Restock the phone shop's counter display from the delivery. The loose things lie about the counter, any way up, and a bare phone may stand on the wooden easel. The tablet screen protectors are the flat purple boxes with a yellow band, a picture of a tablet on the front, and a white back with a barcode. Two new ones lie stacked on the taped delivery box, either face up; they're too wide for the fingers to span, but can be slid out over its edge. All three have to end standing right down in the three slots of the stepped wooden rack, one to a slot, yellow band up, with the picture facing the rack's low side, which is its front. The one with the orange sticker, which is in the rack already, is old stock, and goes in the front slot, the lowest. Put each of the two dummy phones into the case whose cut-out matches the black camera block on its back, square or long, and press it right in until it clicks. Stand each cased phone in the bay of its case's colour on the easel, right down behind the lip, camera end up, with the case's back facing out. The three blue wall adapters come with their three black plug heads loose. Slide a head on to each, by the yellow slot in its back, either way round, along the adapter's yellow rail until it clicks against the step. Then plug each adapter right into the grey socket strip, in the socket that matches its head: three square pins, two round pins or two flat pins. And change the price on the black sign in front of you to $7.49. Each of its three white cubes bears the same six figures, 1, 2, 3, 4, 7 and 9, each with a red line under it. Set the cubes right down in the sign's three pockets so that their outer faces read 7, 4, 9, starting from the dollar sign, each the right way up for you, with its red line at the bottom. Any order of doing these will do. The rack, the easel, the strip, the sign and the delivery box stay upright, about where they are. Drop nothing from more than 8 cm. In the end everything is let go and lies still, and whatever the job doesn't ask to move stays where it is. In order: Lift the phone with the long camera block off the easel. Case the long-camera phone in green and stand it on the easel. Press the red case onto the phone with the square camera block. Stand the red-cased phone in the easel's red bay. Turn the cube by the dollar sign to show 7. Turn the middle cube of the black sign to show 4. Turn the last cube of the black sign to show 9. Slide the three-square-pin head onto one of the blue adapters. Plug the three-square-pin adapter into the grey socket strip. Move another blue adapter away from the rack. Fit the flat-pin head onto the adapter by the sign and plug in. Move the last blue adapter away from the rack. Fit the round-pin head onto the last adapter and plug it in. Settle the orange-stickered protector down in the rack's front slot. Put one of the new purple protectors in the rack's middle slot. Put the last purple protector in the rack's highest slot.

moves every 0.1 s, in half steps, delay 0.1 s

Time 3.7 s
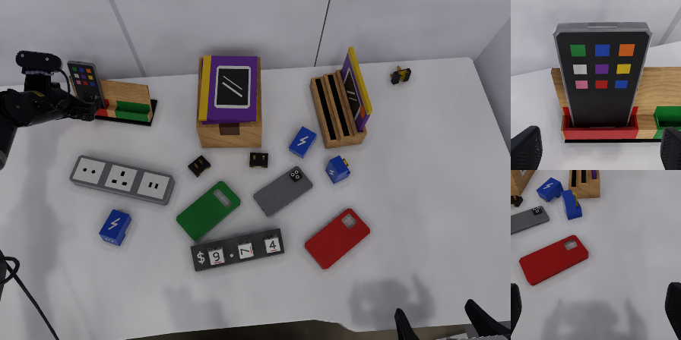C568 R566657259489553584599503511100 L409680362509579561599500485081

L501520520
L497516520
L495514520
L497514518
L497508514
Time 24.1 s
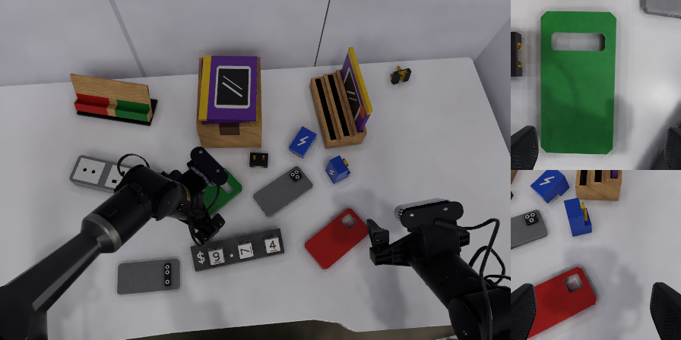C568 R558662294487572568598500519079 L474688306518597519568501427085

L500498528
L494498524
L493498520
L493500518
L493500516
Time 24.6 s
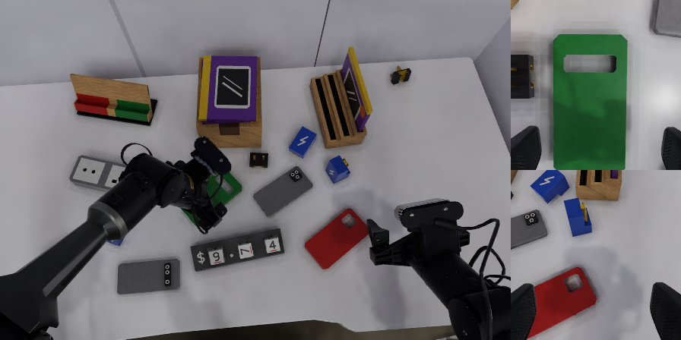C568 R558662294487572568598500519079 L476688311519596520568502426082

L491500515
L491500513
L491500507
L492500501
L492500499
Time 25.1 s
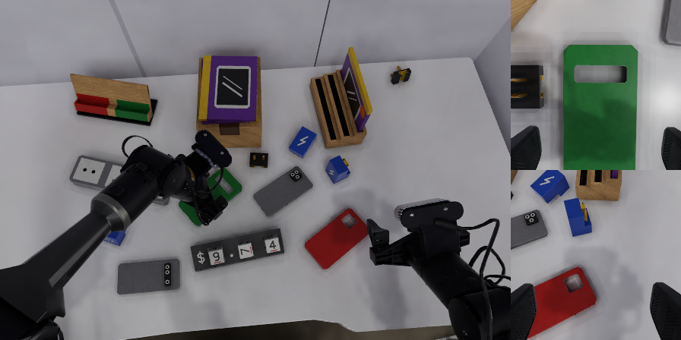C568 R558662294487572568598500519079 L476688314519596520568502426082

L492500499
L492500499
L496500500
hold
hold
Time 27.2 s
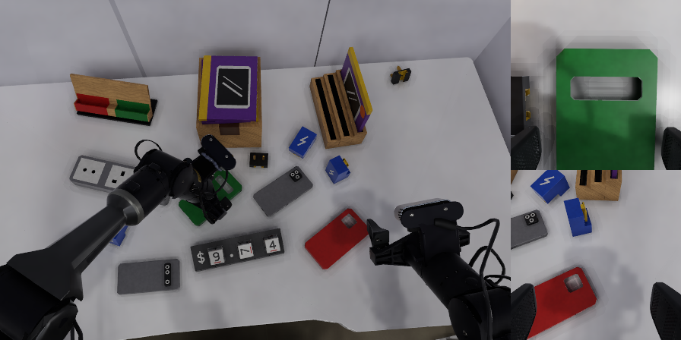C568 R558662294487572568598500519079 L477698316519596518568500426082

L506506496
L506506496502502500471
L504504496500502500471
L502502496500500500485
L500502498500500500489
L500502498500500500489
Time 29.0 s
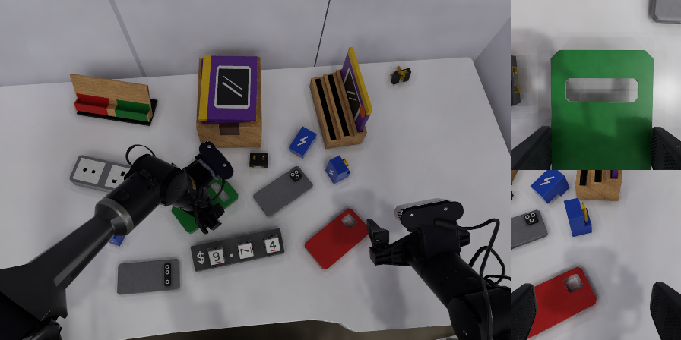C568 R558662294487572568598500519079 L475691308519597515561500421065

L422448376502552498490
L403474391506554498490
L388494404508554499490
L380518432508550501490
L381534454506546500490
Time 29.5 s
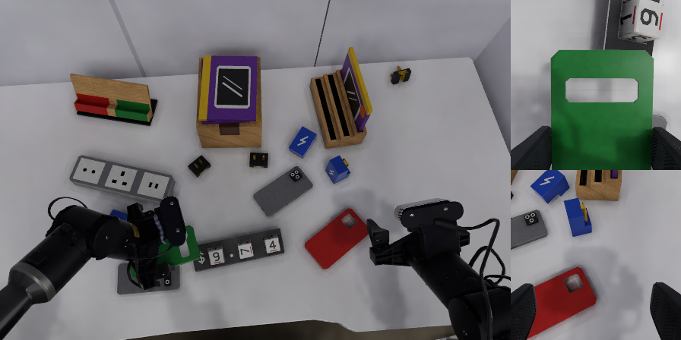C568 R558662294487572568598500519079 L456686283525597507528499404065

L411530480506532500490
L442520494504520498490
L474502504504508498490
L489492507
L496490506
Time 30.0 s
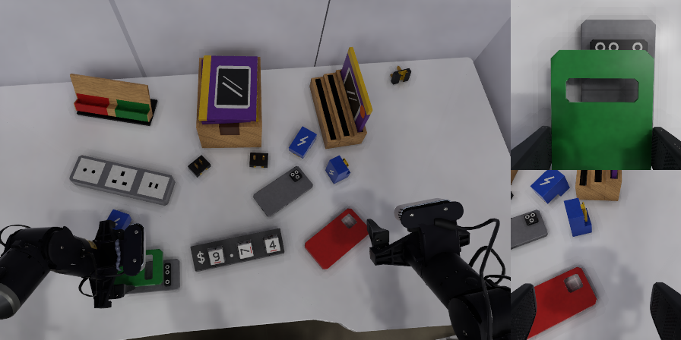C568 R558662294487572568598500519079 L442693277526597502509500400065

L496490506
L496490506
L496490506
L498490506
L500492506
L500494506
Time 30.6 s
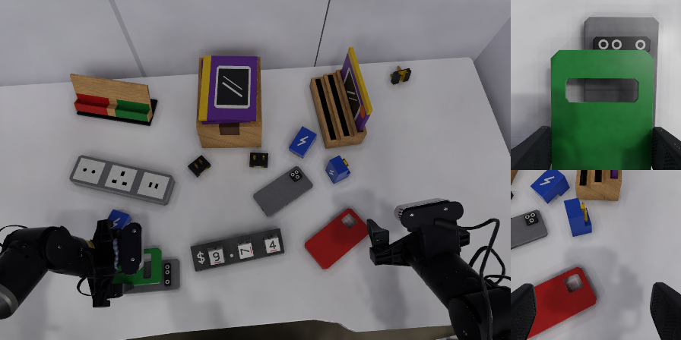C568 R558662294487572568598500519079 L441692278526597503510501401065

L502494504
hold
hold
hold
hold
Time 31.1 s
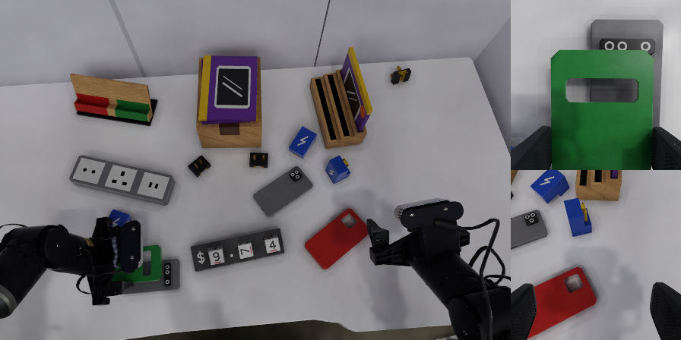C568 R558662294487572568598500519079 L441692279526596504510502401065

hold
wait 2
L519502491
L533502484500502498490
L533504484
L529508484
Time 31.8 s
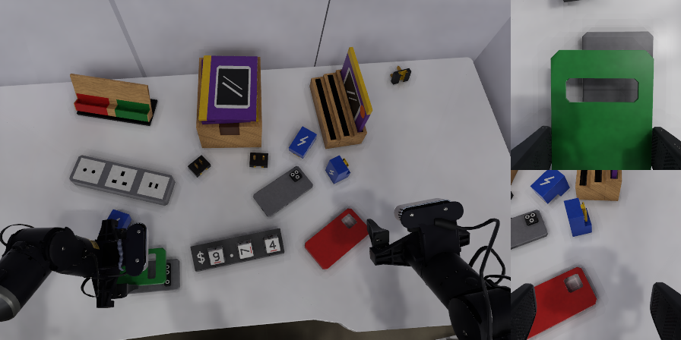C568 R558662294487572568598500519079 L444691277527596503508501400065

L527512486
L525512488
L521510489
L511514493
L504520496
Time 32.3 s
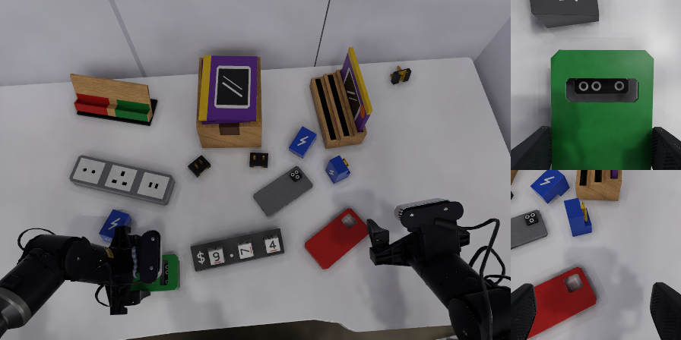C568 R558662294487572568598500519079 L450692275527596503508501400065

L500524498
L500526498
L500524498
L500520496
L500516496
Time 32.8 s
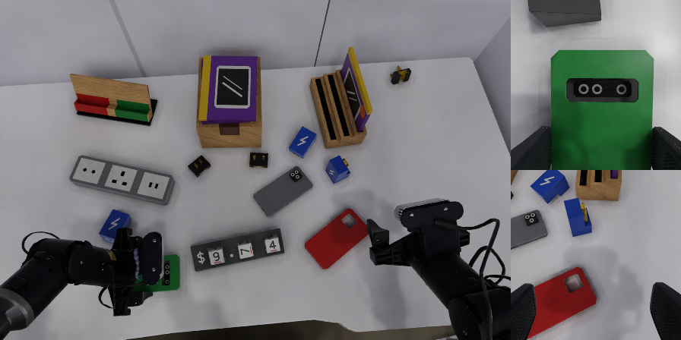C568 R558662294487572568598500519079 L450694275527596505510502400065

L500514496
L500514496
L500514496
L500510496
L500506498
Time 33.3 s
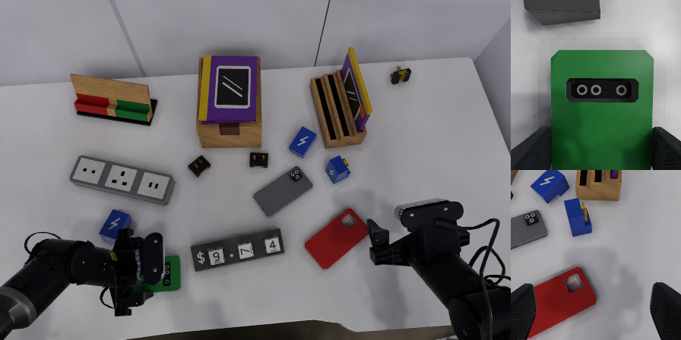C568 R558662294487572568598500519079 L450695275527596504509502400065

hold
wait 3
L500504500
L500508500
L500510500
L498510500
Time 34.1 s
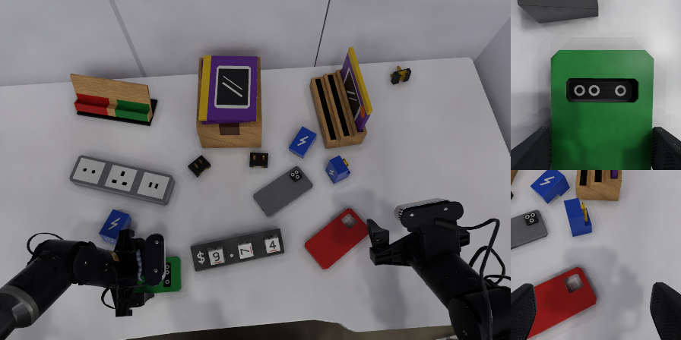C568 R558662294487572568598500519079 L450697274527596504509501400065

L498512500
L496516498498500502490
L491522487494502504490
L485526479490502505490
L487520481492502505490
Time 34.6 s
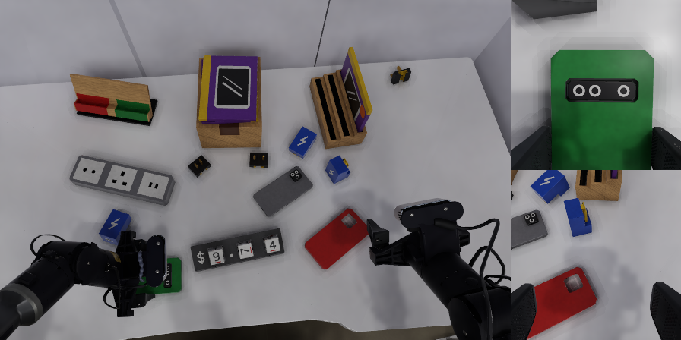C568 R558662294487572568598500519079 L450699274527596503509501400065

L487520483492502505490
L487520483492502505490
L489518483492502505490
L494502494496500502490
L500484504502498498490
L500468502
L498454502
L498458504
L498472506
L496484506
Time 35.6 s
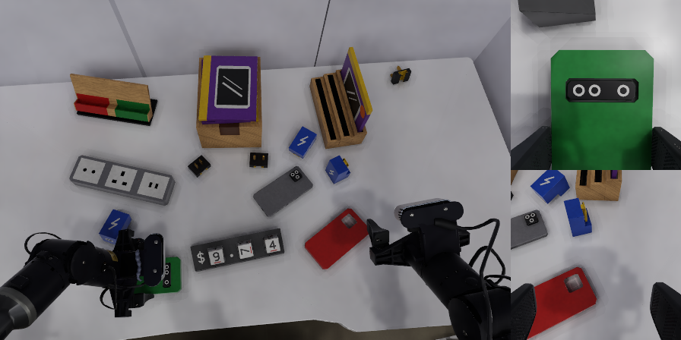C568 R558662294487572568598500519079 L450695274528596503509501400065

L496486506
L498486506
L498486506
L498490506
L498494502
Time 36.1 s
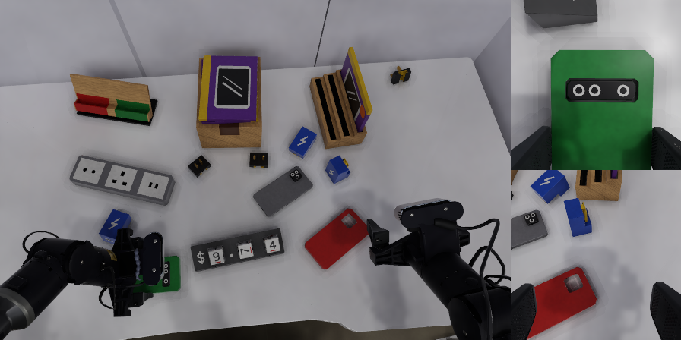C568 R558662294487572568598500519079 L450694274527596504509501400065

hold
hold
hold
hold
L499492508504496500490
L499486516508492499490
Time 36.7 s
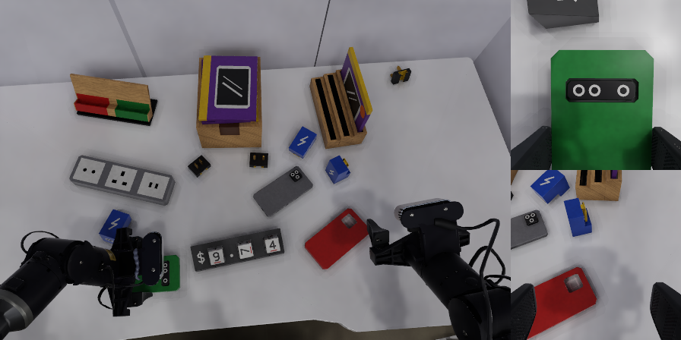C568 R558662294487572568598500519079 L450693274527596504510502400065

L499464544520476493490
L499444568533462490490
L493436600543448485490
L490436620547440483490
L485448633548438479490
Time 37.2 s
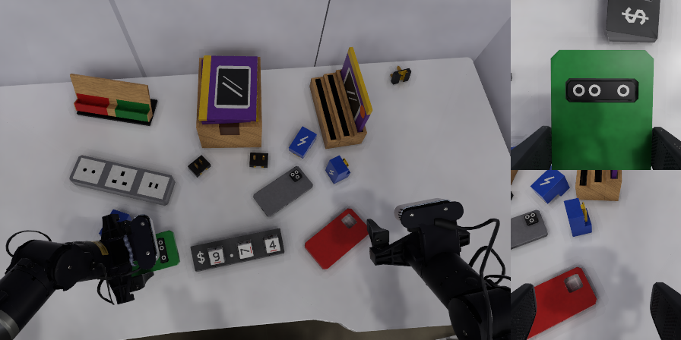C568 R558662294487572568598500519079 L449685285528592526531517406065

L481456639548440477490
L476464643546444473490
L474472645546446473490
L471484638540450471490
L471492632536454468490
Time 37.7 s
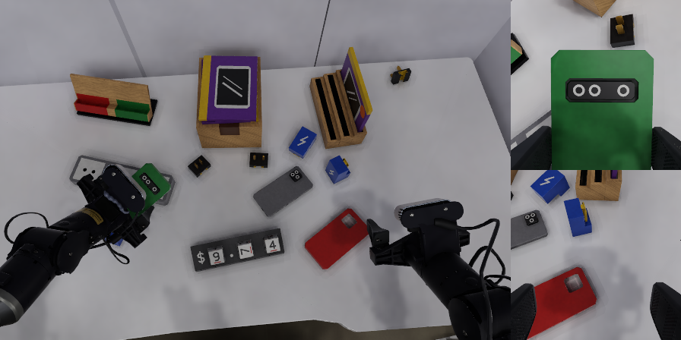C568 R558662294487572568598500519079 L444678312522574563569534436065

L473474638545460461490
L474452649555462454490
L474442649560468446490
L474442643558472448490
L471448632556478446490
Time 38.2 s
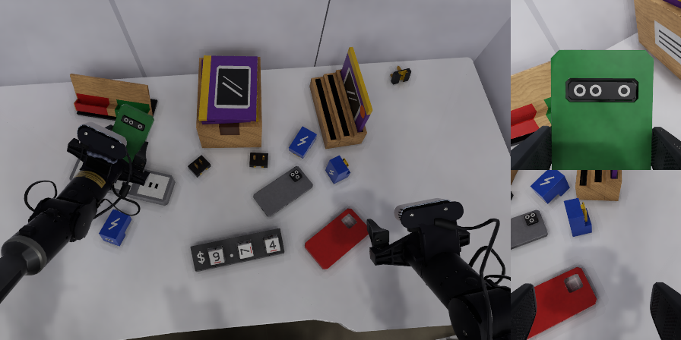C568 R558662294487572568598500519079 L438674340517546587592526469065

L467452626556482446490
L471468604547488455490
L478482585538492465490
L492504560525498480490
L505518542517500489490
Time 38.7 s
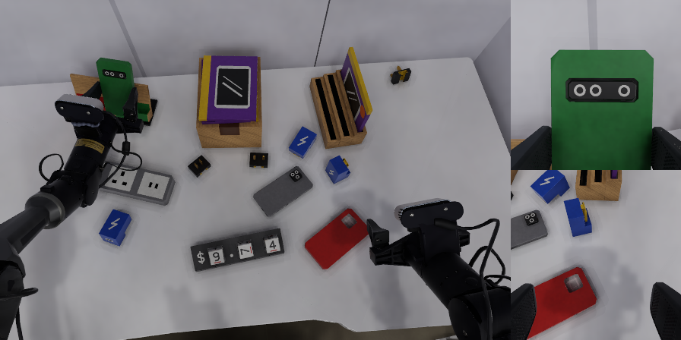C568 R558662294487572568598500519079 L432670363513514598599502486065

L506516524510500497490
L505508514508500499490
L506498506508502499490
L506492504508502499490
L506490504508500501490
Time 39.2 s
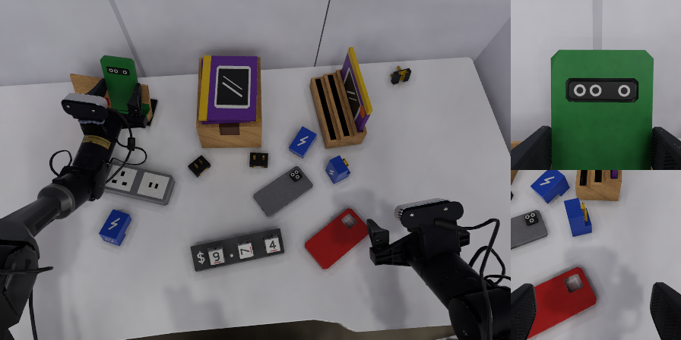C568 R558662294487572568598500519079 L432674367514510599599500486065

L506490502506500500490
L506492502506502500490
L506494502506500498490
L504494502
L504496500
L502496500
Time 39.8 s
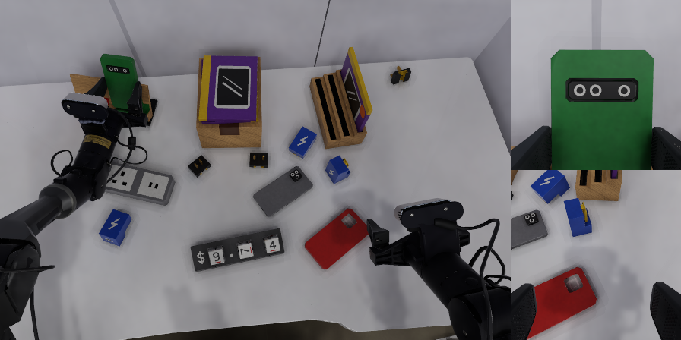C568 R558662294487572568598500519079 L432674368514508599599500486065

hold
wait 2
L502504504
L504510506
L503514508
L503516508
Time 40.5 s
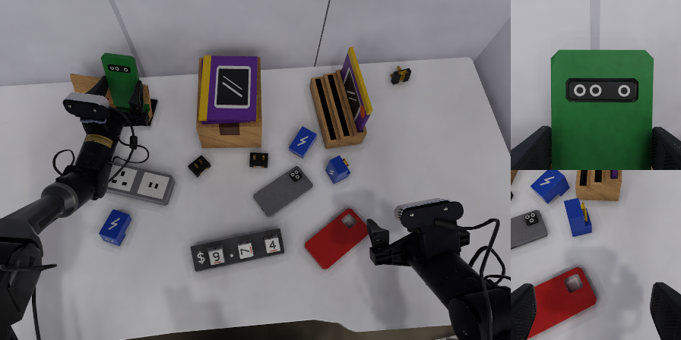C568 R558662294487572568598500519079 L433674368514507599599500486065

L503516510
L503514510500502500490
L502508506
L502504502
L500510498
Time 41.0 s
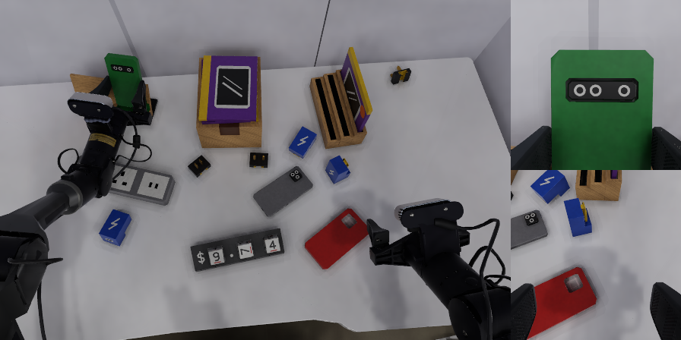C568 R558662294487572568598500519079 L433676370514507599599500486065

L500514498
L500518496
L500522494
L497526492
L495530490
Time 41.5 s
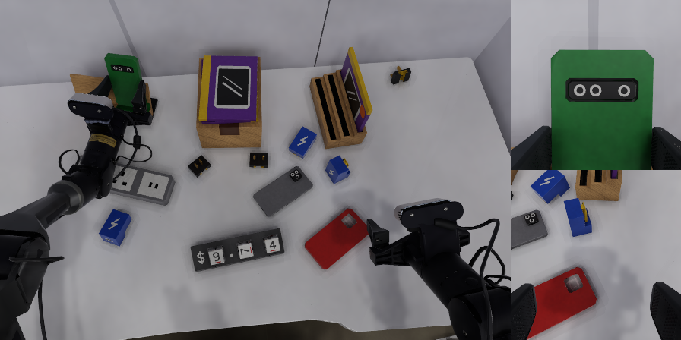C568 R558662294487572568598500519079 L433676370514505599599500486065

L495534488494500502490
L493532485
L493526487
L493520489
L493516491
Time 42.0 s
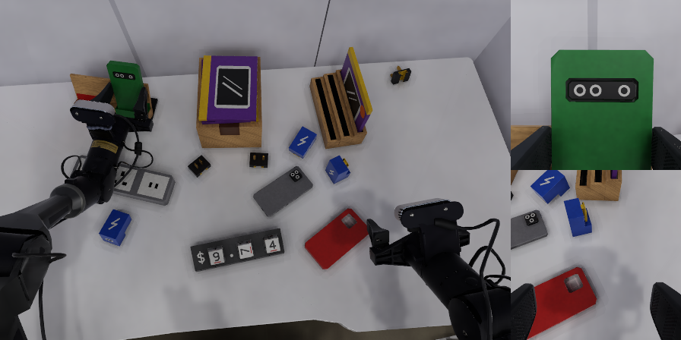C568 R558662294487572568598500519079 L433680368514506599599499486065

L492516493
L492516493
L492516493
L492516493
L492516493
L494514494
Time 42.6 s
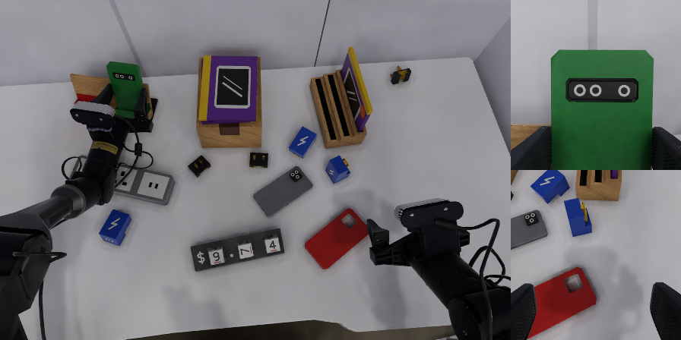C568 R558662294487572568598500519079 L433680368514505599599499486065

L496512496
L496508498
L498504500
L498506500
L498504500
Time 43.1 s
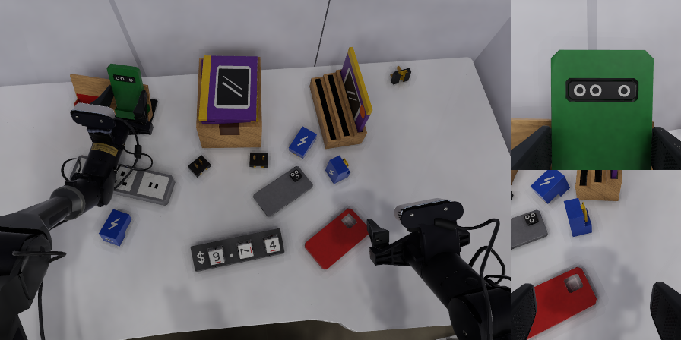C568 R558662294487572568598500519079 L433681367515506599599500485065

L498504500
L498504500
L498504500
L498504500
L498504500
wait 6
R508498501500504500500 L498502500500500500523
R516498499498508500500 L498502500500500500523
R550494497498524500500 L499498492502500500515
R578490495498538500500 L505486484
R607488491496550500500 L517480457504504502500
